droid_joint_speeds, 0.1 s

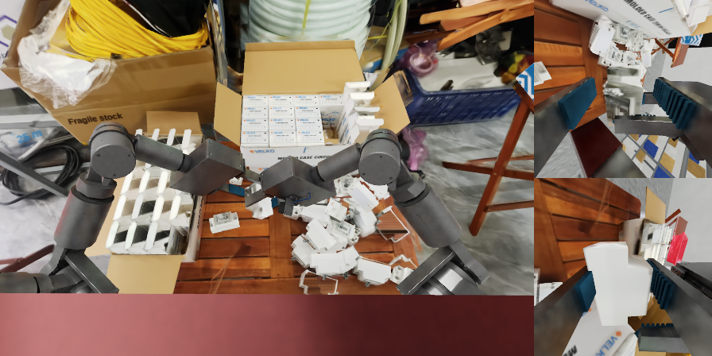R joints 128 -100 50 85 50 -86 50, 288 18 222, -6 70 -72, -6 71 70, 48. L joints -101 -97 127 -114 -32 92 -55, 326 40 237, 6 -70 -71, 7 -70 71, 66. Torso joints 199. Base. Head 0 62. Camera 60 0 782, 47 0 -88, 0 -100 0

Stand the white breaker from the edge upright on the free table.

[0.00, 0.00, 0.00, 0.00, 0.00, 0.00, 0.00, 0.94, 0.00, 0.05, 0.19, 0.21, 0.00, -0.29, -0.03, 0.20, 0.000, 0.000, 0.000, 0.00, 0.00, 0.00]
